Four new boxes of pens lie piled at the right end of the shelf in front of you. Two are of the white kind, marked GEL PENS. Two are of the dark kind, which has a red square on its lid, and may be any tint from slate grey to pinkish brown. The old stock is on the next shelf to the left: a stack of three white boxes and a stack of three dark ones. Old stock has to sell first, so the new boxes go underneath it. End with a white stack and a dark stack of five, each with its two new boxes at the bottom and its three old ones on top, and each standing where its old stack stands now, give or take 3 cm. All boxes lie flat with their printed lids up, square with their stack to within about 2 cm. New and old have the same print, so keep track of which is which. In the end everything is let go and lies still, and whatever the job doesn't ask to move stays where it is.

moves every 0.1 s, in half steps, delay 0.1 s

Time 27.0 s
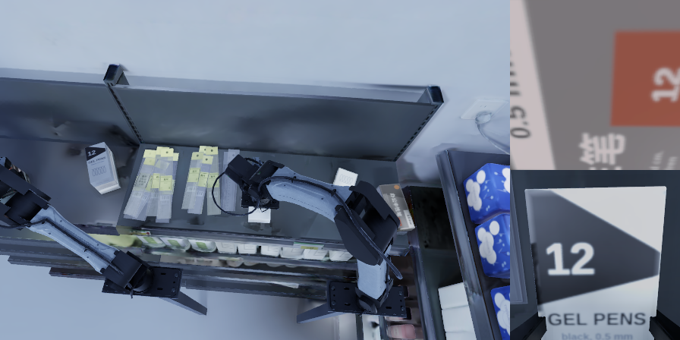C562 R505720340498597522600503496058 L313734345499600504586499550067

R503544505503506494490 L501502504500502500522
R508544501501504492490 L508500499
R515548496499504490490 L510500497
R519548493499502490490 L510500497
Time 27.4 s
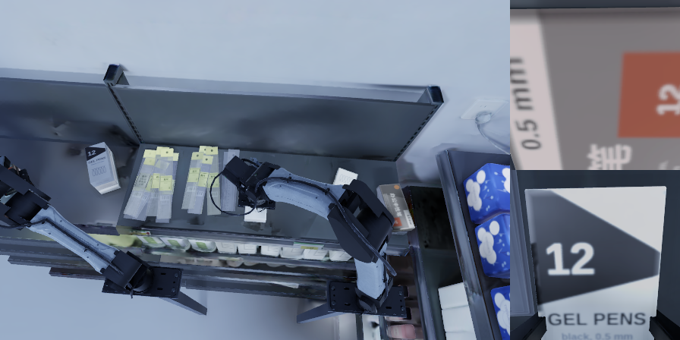C562 R502723341496597524600505495058 L312734346497600506587500550091

R521548491497502490490 L510500497
R522546489497502490490 L510500499
R519540491497502490490 L510500499
R521536491498502488490 L508500499
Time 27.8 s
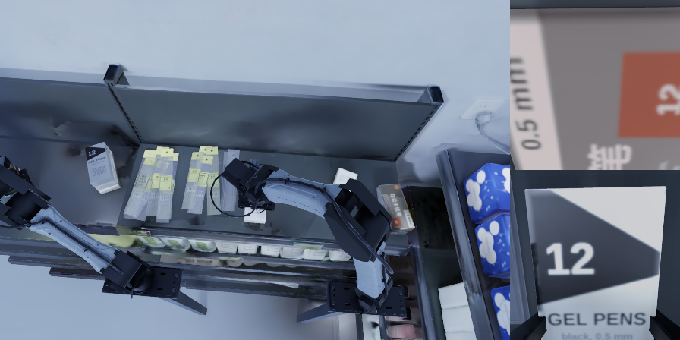C562 R502725341496597524600505495058 L312734346497600506587500550091

R522532489498502488490 L505500497
R522530489498502488490 L504500499
R522530489498502488490
R524530489498502488490
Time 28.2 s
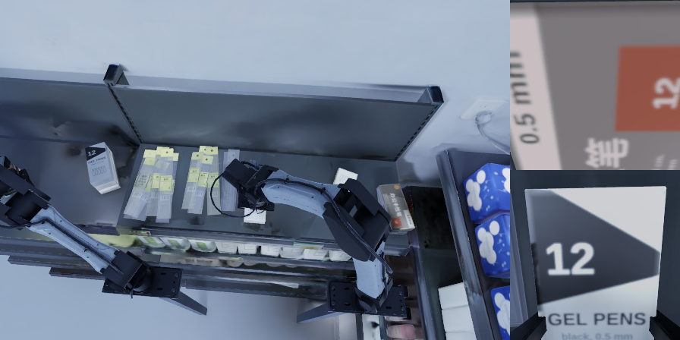C562 R502726341497597524600505495058 L312733346497600505587500550091

R521522491497502490534
R517508494499502494534
R510498497499502496525
R509500495
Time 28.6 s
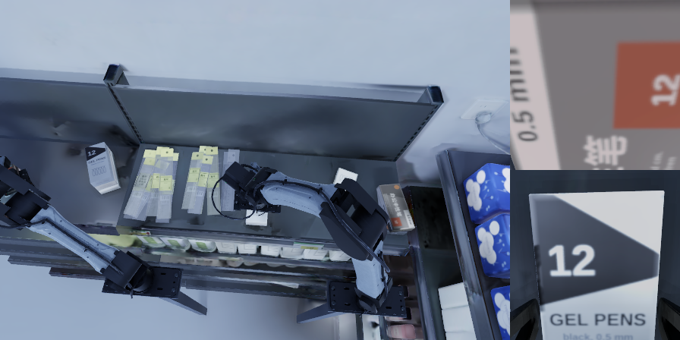C562 R504728341499597525600502494090 L312733346498600505587499550091

R509500495
R509500493
R507500493
R507500493
R507500495
R505500497
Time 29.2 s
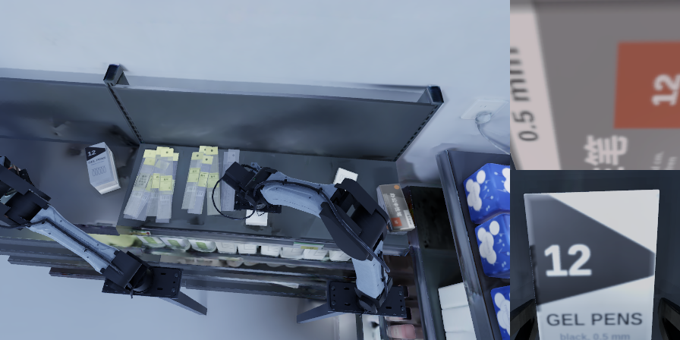C562 R504729341500597524600501494091 L312733346498600505587499550091

hold
hold
hold
hold
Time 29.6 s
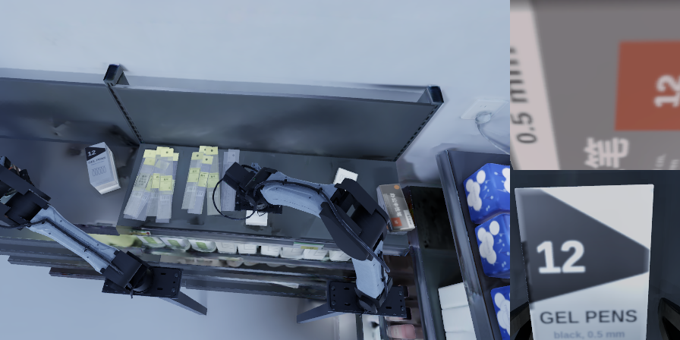C562 R505729340501597523600500494091 L312734346498600505587499550091

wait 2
R498478502 L502480498
R498458502 L507462495
R498422502 L507424495502500502500
R496394501 L507392495503500505500
R510384501 L502358498508500513500
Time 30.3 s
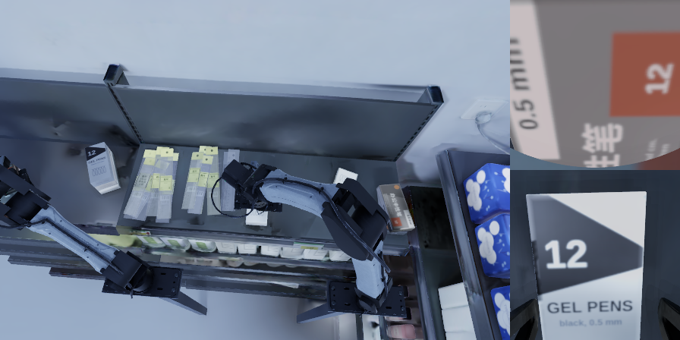C562 R504723341502597523600499494091 L313730345498600504587499550091

R526388500 L505338497513500520500
R553420499 L509338495513500522500
R570446502 L506344497515500524500
R564468505 L508386497512500518500
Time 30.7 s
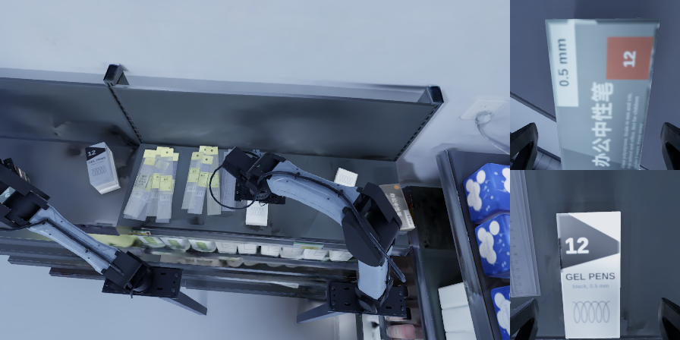C562 R508709342501597525600501493091 L312710346489599510587505550091

R570484502498500500500 L522416505507500511500
R575492500 L537428513505502505500
R582496503 L559440522500502498500
R581492511501498504500 L573444526499502494500
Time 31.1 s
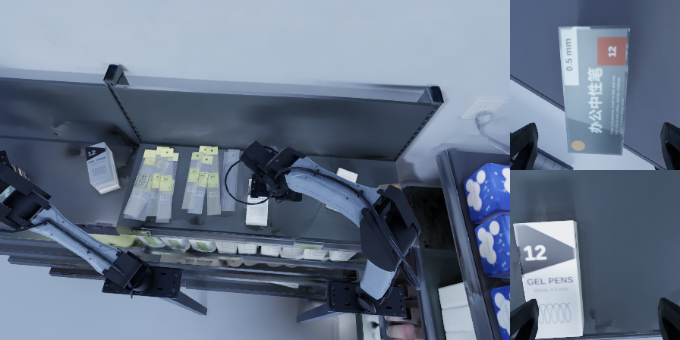C562 R519708342504597522600498490091 L315704347488599511587506549091

R575492514503498506500 L583452526495502489500
R571494514503496506500 L586462520494500487500
R573496514503496508500 L585470516493500489500
R573498514505496509500 L585472514493498491500
